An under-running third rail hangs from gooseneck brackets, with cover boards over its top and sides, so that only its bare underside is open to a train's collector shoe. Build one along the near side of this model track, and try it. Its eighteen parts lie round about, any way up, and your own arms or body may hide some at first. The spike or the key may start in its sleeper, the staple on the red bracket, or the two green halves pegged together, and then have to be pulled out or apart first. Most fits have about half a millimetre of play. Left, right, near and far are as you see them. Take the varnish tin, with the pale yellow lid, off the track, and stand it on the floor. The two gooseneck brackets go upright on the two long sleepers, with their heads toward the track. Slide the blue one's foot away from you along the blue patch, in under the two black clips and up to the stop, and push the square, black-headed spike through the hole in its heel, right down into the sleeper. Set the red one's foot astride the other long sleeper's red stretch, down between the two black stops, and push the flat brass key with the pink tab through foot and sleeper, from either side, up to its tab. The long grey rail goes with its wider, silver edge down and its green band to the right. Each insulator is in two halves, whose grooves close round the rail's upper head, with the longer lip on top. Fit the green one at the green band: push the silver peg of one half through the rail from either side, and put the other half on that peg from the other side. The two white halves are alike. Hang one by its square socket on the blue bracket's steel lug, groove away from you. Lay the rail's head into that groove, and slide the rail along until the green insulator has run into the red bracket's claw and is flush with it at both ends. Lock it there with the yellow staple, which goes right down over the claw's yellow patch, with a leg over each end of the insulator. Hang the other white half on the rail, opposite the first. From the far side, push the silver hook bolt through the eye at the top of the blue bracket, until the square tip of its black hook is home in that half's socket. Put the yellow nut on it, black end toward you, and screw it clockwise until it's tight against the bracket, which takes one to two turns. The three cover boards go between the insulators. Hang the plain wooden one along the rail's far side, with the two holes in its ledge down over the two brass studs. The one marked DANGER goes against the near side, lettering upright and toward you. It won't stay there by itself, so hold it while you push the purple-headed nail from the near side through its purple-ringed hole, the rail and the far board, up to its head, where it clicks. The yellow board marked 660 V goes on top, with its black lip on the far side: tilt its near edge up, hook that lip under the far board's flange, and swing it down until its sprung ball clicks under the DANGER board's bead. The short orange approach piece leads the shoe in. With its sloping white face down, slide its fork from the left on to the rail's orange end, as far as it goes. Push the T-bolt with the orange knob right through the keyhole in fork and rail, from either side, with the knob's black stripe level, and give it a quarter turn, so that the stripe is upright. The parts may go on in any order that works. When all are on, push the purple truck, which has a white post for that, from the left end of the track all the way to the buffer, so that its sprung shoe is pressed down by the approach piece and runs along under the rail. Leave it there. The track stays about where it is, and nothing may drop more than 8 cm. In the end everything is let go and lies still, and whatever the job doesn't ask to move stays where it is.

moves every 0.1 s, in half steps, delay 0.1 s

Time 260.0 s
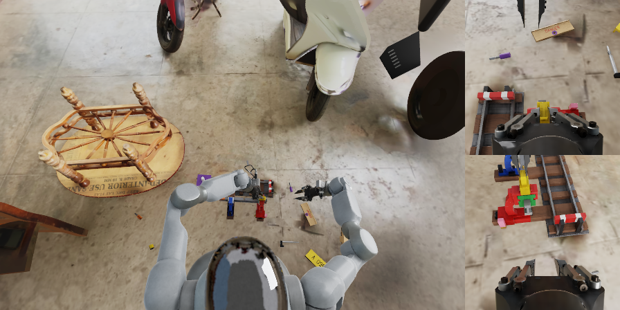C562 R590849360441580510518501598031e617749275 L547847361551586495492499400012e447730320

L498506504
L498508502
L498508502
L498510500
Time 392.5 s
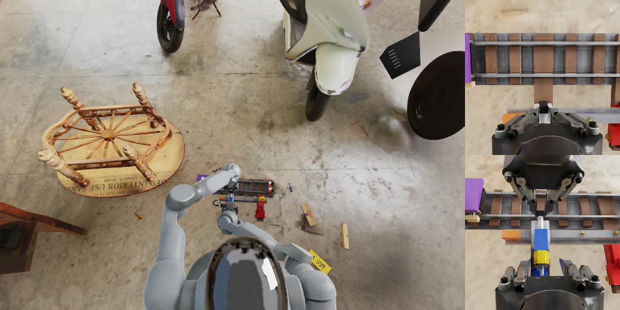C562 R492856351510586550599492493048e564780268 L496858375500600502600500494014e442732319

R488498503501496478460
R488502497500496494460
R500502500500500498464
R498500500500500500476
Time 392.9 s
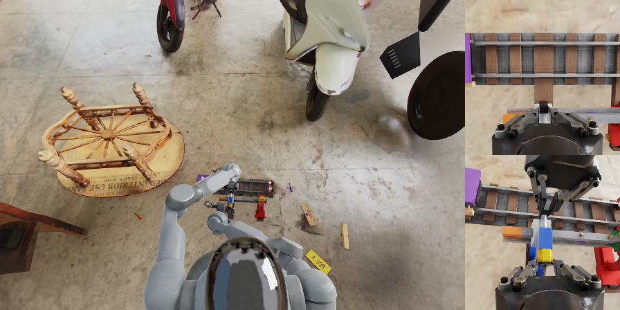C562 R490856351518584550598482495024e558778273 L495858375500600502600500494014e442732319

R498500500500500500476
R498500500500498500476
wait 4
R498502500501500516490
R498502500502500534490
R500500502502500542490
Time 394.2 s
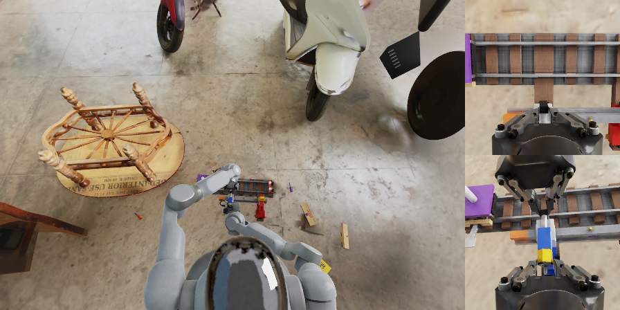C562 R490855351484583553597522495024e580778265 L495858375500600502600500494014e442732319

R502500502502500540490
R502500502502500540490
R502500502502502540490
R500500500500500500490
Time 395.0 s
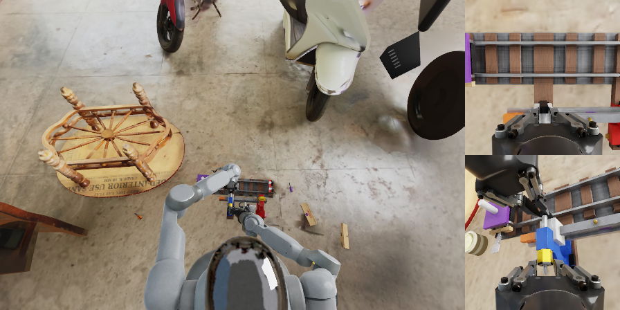C562 R490854351460574554586550495025e592775258 L496858375500600501600500494014e442732319

hold
R498498500500500500514 L500500502500500500514
R498498500500500500512 L500500502500500500512
R498498500500500502510 L498500500500500500510
L502500498
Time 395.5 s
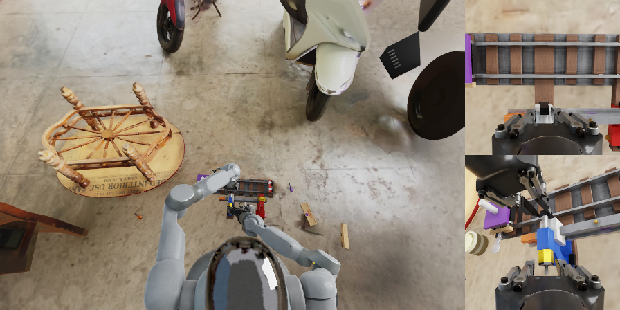C562 R490853351459574554586550496035e592775258 L495858376500600502600500495024e442732319

hold
hold
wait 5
R523474481502496496500 L480472493502502500500
R544450462504492492500 L459446488
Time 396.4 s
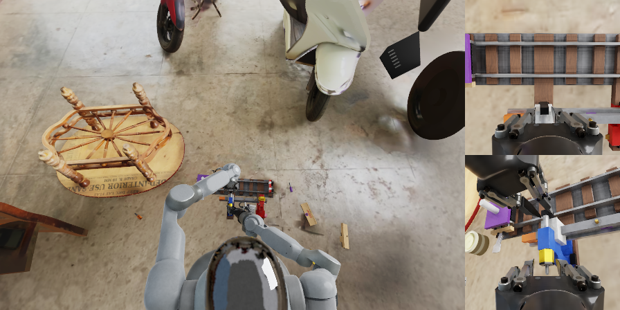C562 R491852350460574553587550496035e595774258 L494857374500600502600500494025e439731319

R546460470505486490500 L441462485504502500500
R539482484507484488500 L431494482506502500500
R538496492507482486500 L436514469504504498500
R520498495504488492500 L463508480
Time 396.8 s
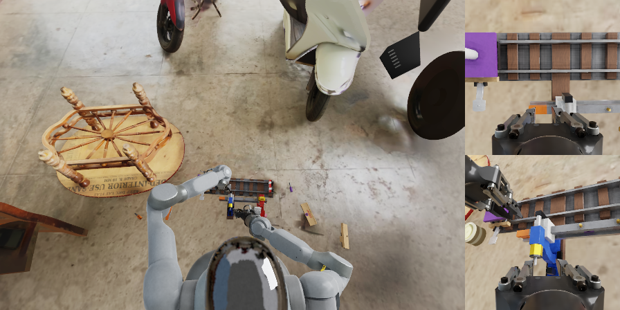C562 R499847344460576552590542507035e603770256 L481853372501600506600500493026e424726318

R522498497506490492500e516490497 L461508480502502500515
R526500493507484488500e520486497 L449508479504502500515
R536502490505482486500 L427512476504502500510e443476483
R522500497504490492500 L459506484e472476495
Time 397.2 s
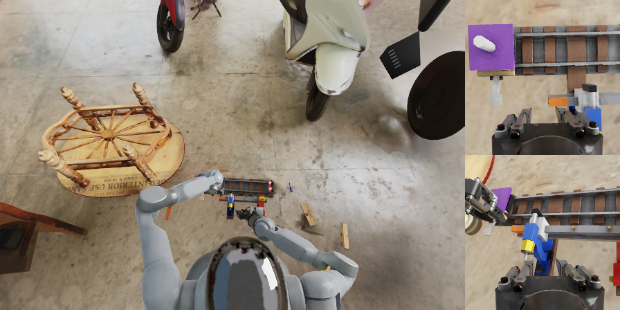C562 R505848343461577551592535518035e607767256 L470855368502600508600499492040e415725315

R522498497506490492500 L459504484502502500500
R526498493507484488500 L447506483504502500500
R536500492507482486500 L423514476504500500500
R522500495504488492500 L459508484
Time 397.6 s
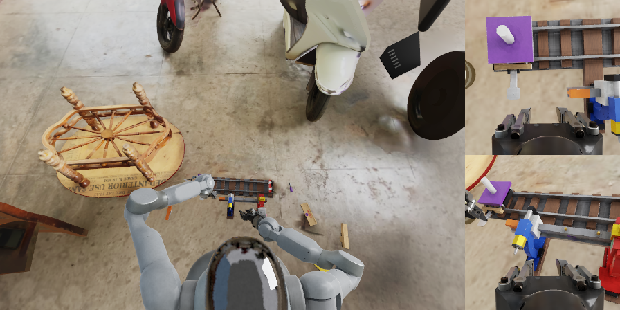C562 R510848342462577551592527527035e612763257 L460856366502599511600499490040e407721312

R522500495503488490500 L461508482502502500500
R526498495507484488500 L449508481506504500500e467480484
R534498494507482486500e531466518 L425512476e457476478
R524502493503490490500e523472519 L455506484
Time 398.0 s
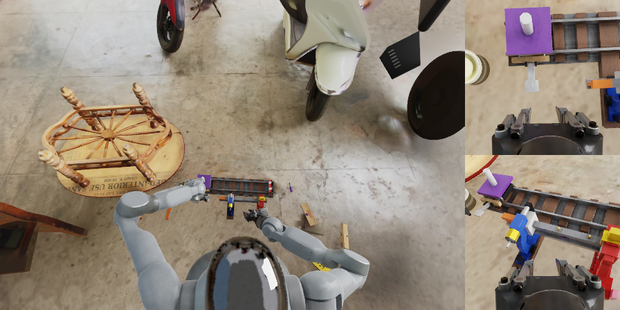C562 R515848340463578550591519537035e616759258 L449858362502599513599499489040e400719308

R522500495504488492500 L461504486504502498500
R525502489505484490500 L447506485506502498500
R540500494507482484500 L421512474504500500500
R522502493503490490500 L459508484
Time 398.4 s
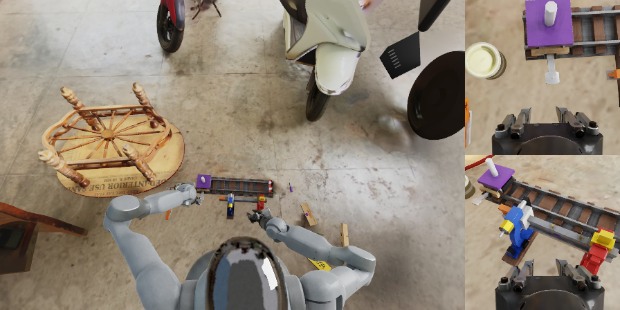C562 R521849339465580549588510547035e620754260 L438859359503599517599499488040e393717303

R520498495504490492500 L461508482502500500500
R528500491505484490500e521468515 L449508483504502500500e475486479
R538500492507482486500e525460517 L423514474504500500500e466486470
R526502493503488490500 L453508484
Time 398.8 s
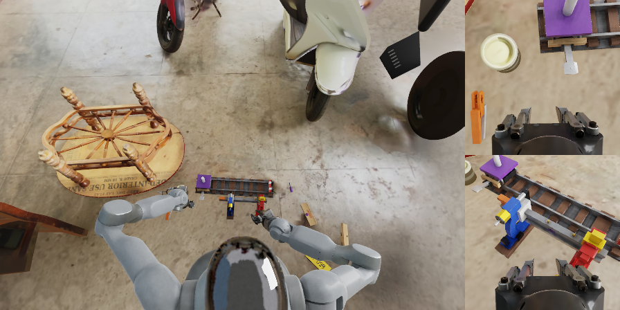C562 R526848338466580549584502555035e623750262 L428861356504598519599498486040e388715298

R506502492 L457506486502500500500
L449508485504504500500
L423512476506502502500
L453508482
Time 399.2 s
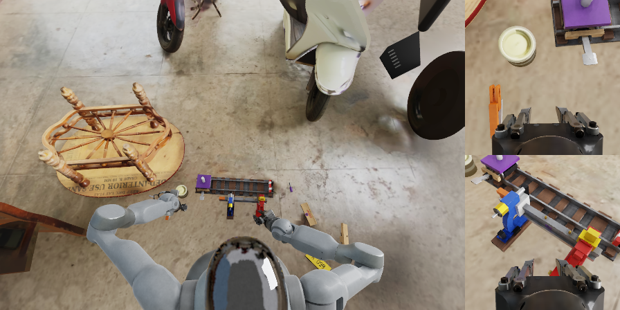C562 R527849337466581548583501556035e625747263 L418863353505597522599499485040e383714294

Re503488518 L455508482
Re503486520 L447508485504502498500
L425512480
R500502496 L447510483502498500500
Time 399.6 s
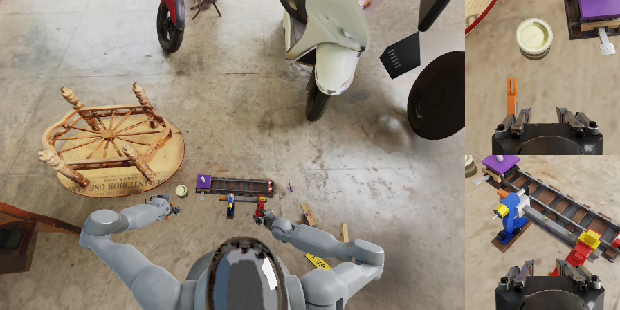C562 R527849337466581548582501557035e625746265 L407864349505597524599498484040e379713289

L464506492504500500500e485504475
L465504490e485504475
L461506488
Re501490512 L472504495504500500500
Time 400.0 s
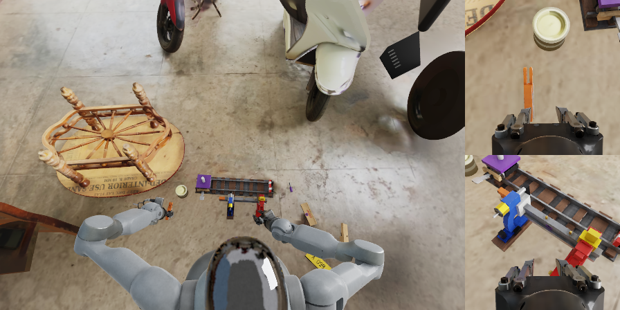C562 R527849337466581548582501557035e625746265 L401866347506597525599498483040e377714284

Re501490514 L478502497
L478504491
R502504498 L482502495
L482502495
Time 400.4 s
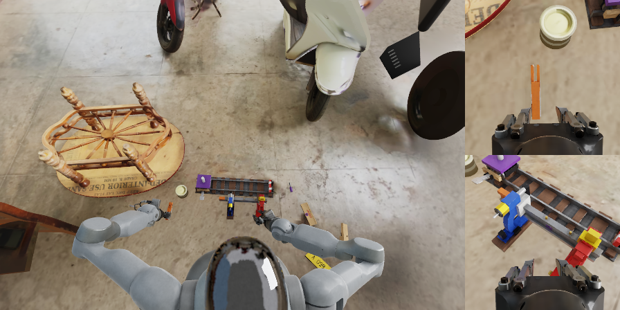C562 R527849337466581548582501557035e625745267 L397866346506596527599498483040e376713283

L482502495
L482502495502500500500
L486502497
Re501492510 L492502496
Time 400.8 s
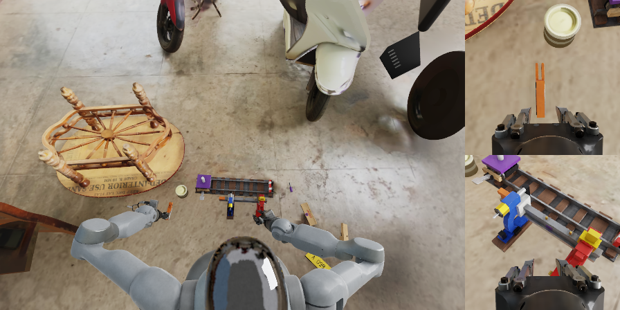C562 R527849337466581548582501557035e625744267 L395866345506596527599498483040e375713282

Re501492510
hold
hold
hold
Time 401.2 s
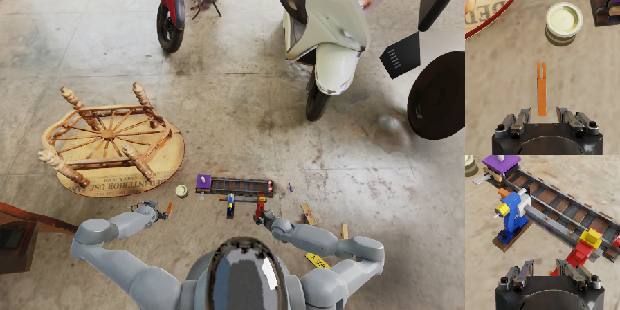C562 R527849337466581548582501557035e625744268 L395866345506596527599498483040e376714282

hold
L501522514500500500493
L501538526500500500493
L504538530500500500494
L497530526
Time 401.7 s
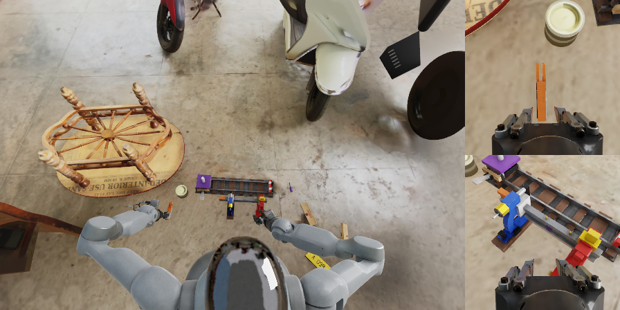C562 R527849337466581548582501557035e625744268 L395872349507596527598498483033e379718286

L497526518
L499522512
L498518508
L500516506
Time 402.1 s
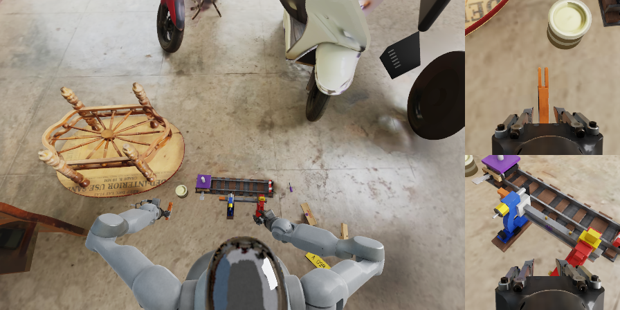C562 R527849337466581548582501557035e625744268 L395877351506596527598498483032e382722289

L500514508
L502514508
L500512506
L500510504
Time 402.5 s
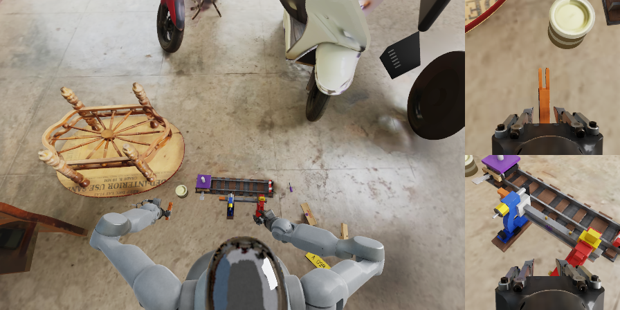C562 R527849337466581548582501557035e625744268 L395880352506596527598498483032e384725290

L502506504
L504502504502500500468e500508494
L502502504502500500468e498506492
L500500500500498500480
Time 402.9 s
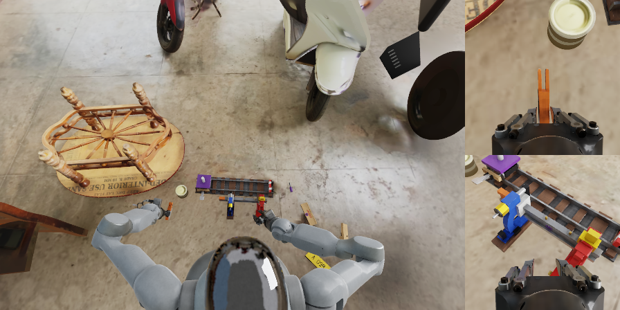C562 R527849337466581548582501557035e625744268 L395880353507596528599498483016e384726290

L498500498500500500486
L500500498500500500485
L500500498500500500485
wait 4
L508454502498504500490
L514408505498510500490
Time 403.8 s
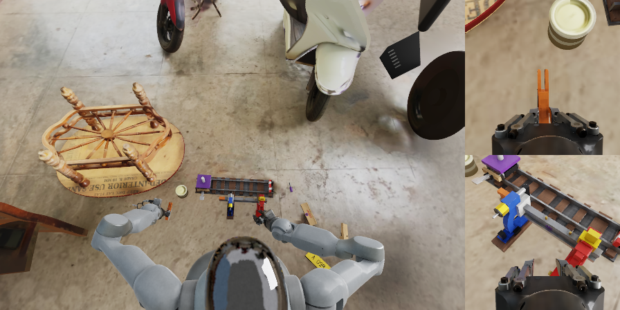C562 R527849337466581548582501557035e625744268 L395878351506596527598499482016e383723289

L539410520502524496490
L563440517502536494490
L567460512500538496490e496480502
L557460519500538496490e500484506
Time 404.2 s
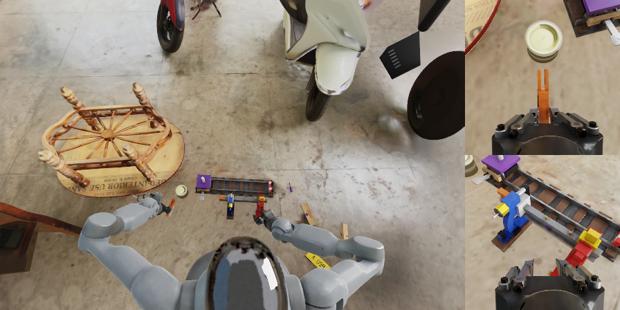C562 R527849337466581548582501557035e625744268 L405864355513596525592498460016e379714288

L557464521500538496490
L555466523500538498490
L559474517498538500490
L557478519498538502490
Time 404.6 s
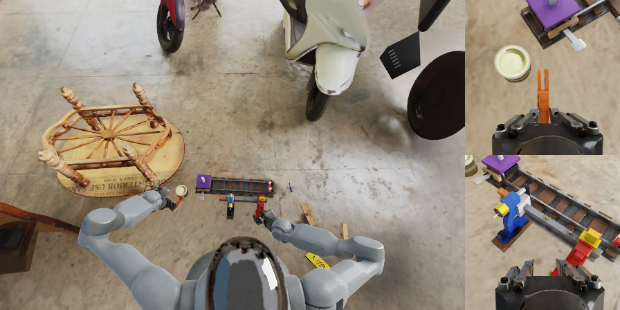C562 R527849337466581548582501557035e625744268 L417857358521596520577496436016e381711292

L559484519498538502490
L555488521498538504490
L553494523498538506490
L555496525498538506490
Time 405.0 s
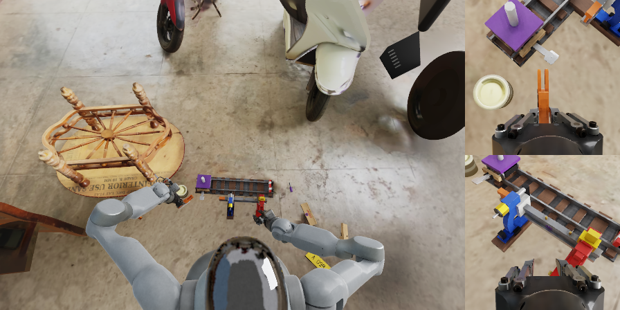C562 R527849337466581548582501557035e625744268 L429855360523597511556496417016e388709300

L553502523498538508490
L551504523499538510490e550510541
L555510523499538510490e556514541
L557514523499536510490
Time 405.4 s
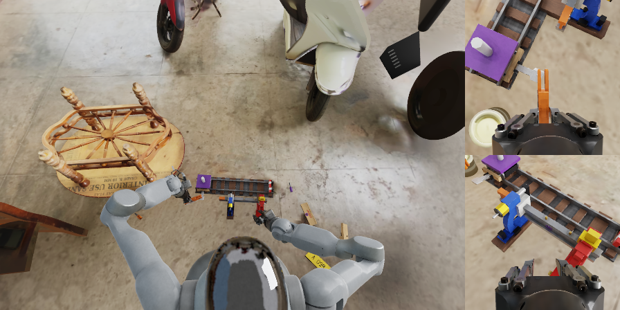C562 R527849337466581548582501557035e625744268 L441856364519598504531498405016e400710309

L555518521499536514490
L551522521499534516490
L531514514501520510490
L525512513500516508490
